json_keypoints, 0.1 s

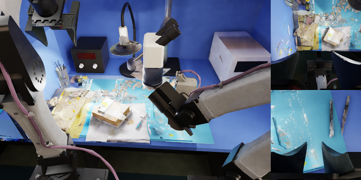R 233 -114 40, 81 -22 -55, -21 -98 8, 38. L 274 276 308, 50 0 -87, 2 -100 1, 87. Camera -241 -1 548, 77 8 -63, 8 -100 -3
{"right": {"points": [136.1, -87.8, 105.9, 239.2, -85.6, 38.0, 227.3, -141.9, 42.7]}, "left": {"points": [214.2, 276.1, 412.6, 274.9, 223.0, 308.9, 272.6, 330.0, 307.9]}}

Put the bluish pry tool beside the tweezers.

{"right": {"points": [125.7, -52.0, 112.2, 234.3, -51.7, 53.6, 218.8, -107.5, 53.2]}, "left": {"points": [214.2, 276.1, 412.7, 274.9, 223.0, 309.0, 272.6, 330.0, 308.1]}}
